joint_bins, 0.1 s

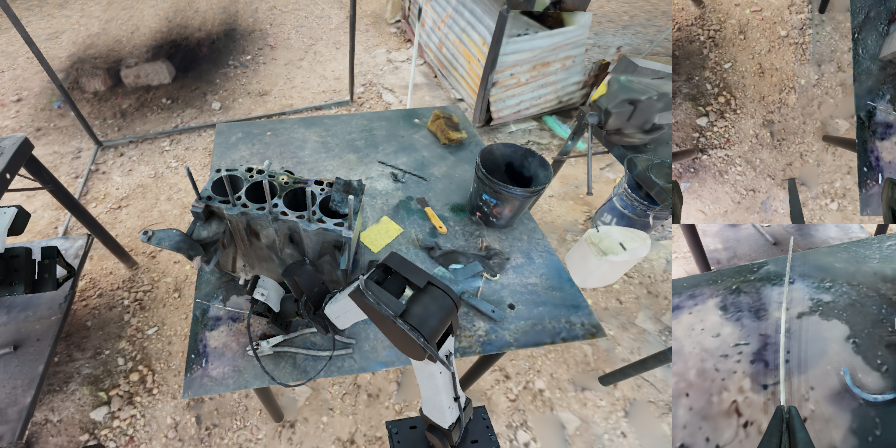R joints 40 113 47 31 -28 -18, 302 47 29, 25 82 -51, 95 -30 -1, 2. L joints 13 76 99 -83 7 11, 275 353 308, 50 -1 -87, 0 -100 1, 98. Camera -90 -86 799, 63 -9 -77, -14 -99 0

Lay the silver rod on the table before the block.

128 128 128 128 128 128 52 128 128 128 128 128 128 255
